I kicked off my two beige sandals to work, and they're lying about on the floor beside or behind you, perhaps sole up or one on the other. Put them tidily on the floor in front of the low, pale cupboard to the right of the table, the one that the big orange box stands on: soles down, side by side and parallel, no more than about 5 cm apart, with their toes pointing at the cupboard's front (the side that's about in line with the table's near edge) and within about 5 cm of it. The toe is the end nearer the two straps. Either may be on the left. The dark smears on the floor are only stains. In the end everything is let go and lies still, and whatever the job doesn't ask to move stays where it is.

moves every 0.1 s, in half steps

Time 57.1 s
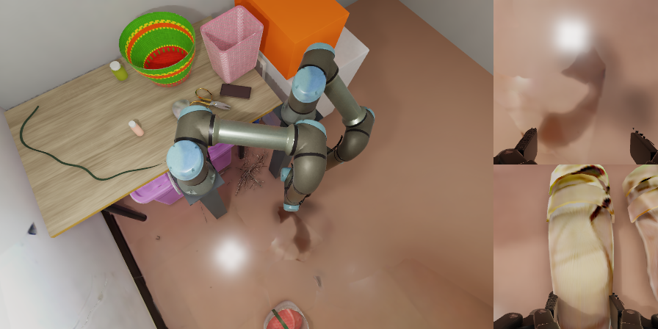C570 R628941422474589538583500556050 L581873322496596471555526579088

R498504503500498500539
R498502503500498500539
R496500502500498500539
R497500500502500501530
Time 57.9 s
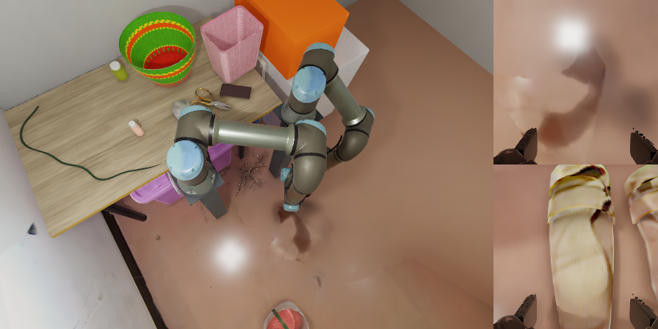C570 R628941423474589538582500557088 L581873322496596471555526579088

hold
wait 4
R505490494
R507480490
R511470486
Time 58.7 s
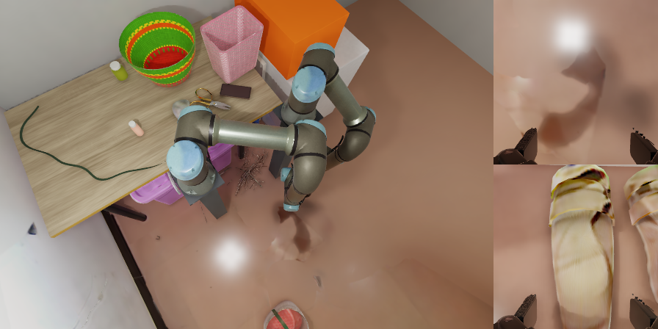C570 R628939422473588538582500557088 L581873322496596471555526579088

R513470485
R510480490
R510480490
R508478489
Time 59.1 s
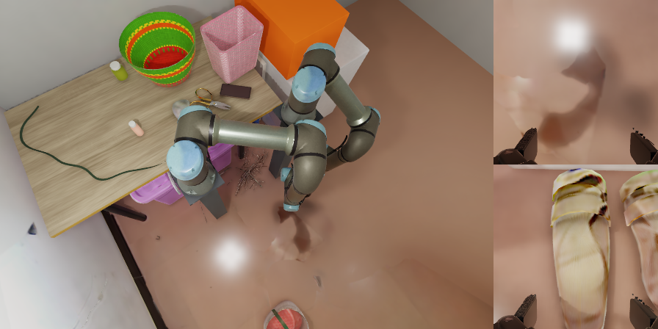C570 R629935420473588538582500557088 L581873322496596471555526579088

R511470486
R513470485
R510480490
R510480490
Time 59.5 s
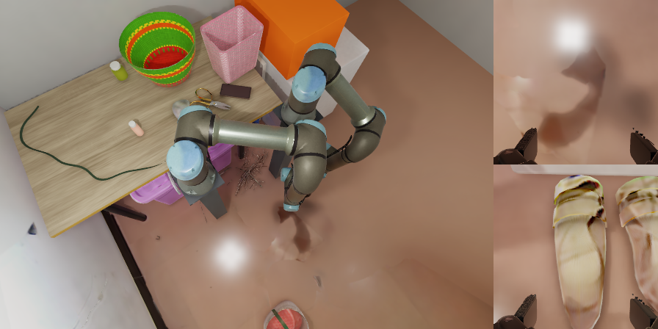C570 R631930418473588538582500557088 L581873322496596471555526579088

R508478489
R507480490
R506492495
hold
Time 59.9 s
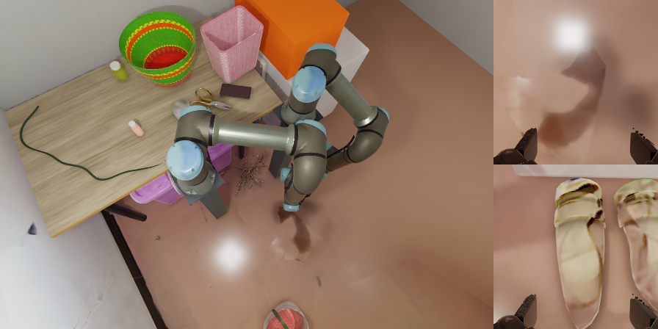C570 R631928417473588538582500557088 L581873322496596471555526579088

hold
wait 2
R503492502497500500500
R510470510492500497500
R519438521485500494500
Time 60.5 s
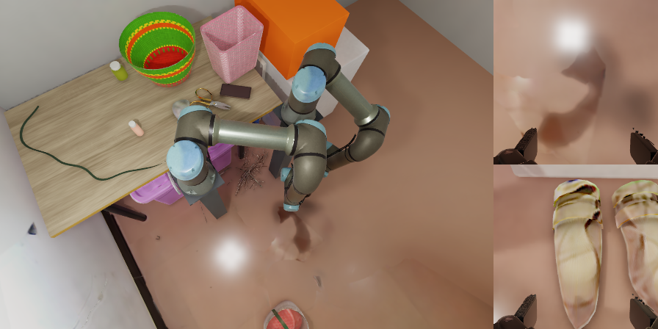C570 R633925418474590536582501557088 L581873322496596471555526579088

R527408535480500487500
R530386544479500485500
R525374551479502482500
R519374551483502483500
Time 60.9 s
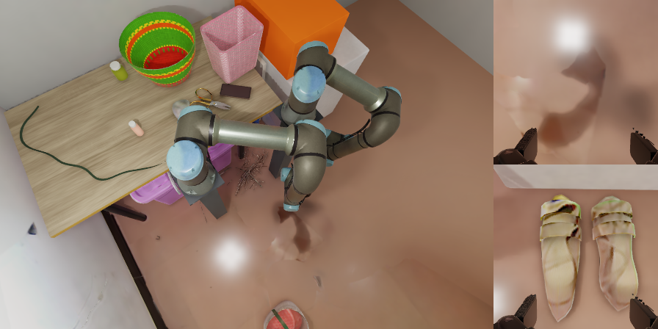C570 R637904426483596524583500556088 L581873322496596471555526579088

R511390546486502485500
R507424530493502490500
R502466514496502495500
R502492504
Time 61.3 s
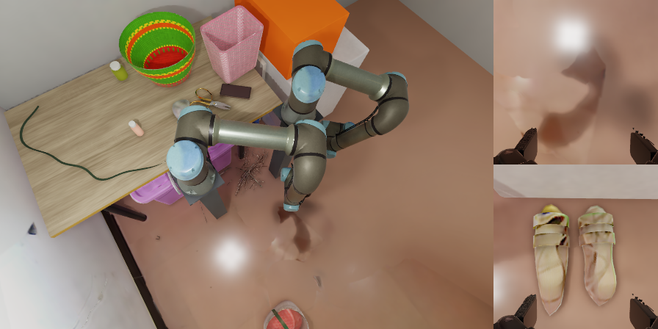C570 R638892431490598519583498555088 L581873322496596471555526579088

hold
hold
hold
hold
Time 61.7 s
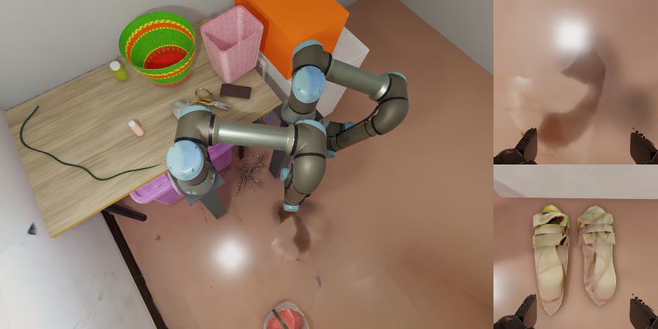C570 R638892431490598519583498555088 L581873322496596471555526579088

hold
hold
hold
hold
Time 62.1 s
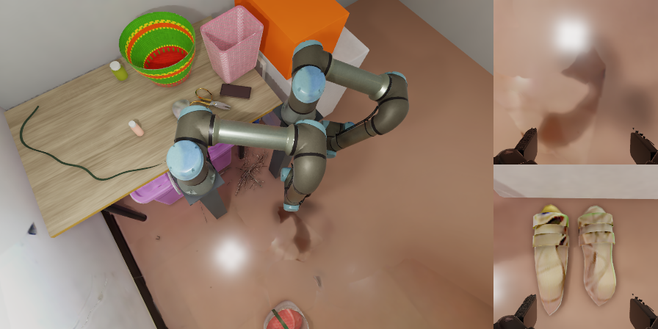C570 R638892431490598519583498555088 L581873322496596471555526579088

hold
hold
hold
hold
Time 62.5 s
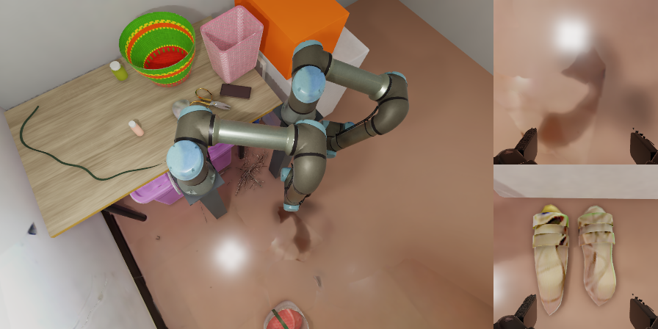C570 R638892431490598519583498555088 L581873322496596471555526579088

done
